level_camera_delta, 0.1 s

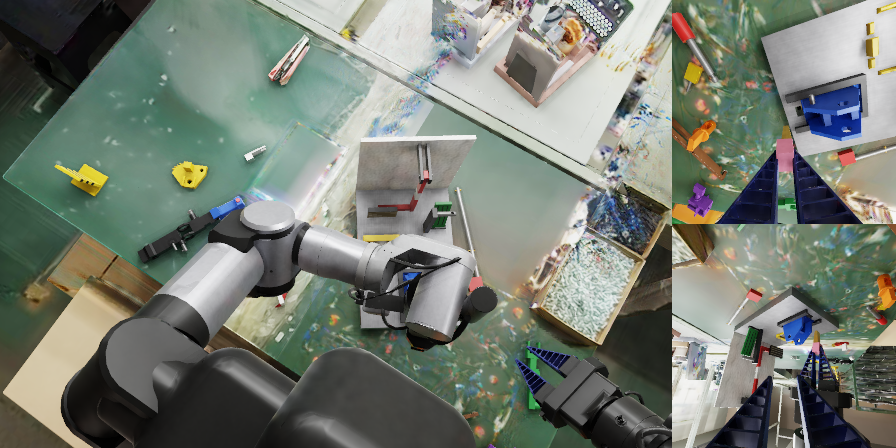R 318 922 37, -42 72 56, -71 12 -69, 27. L 160 1008 105, 1 100 -3, 22 3 98, 15. Camera 1130, 0 96 28, 100 0 0

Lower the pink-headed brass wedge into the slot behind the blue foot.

R500500500500500500501 L503511511503481510485
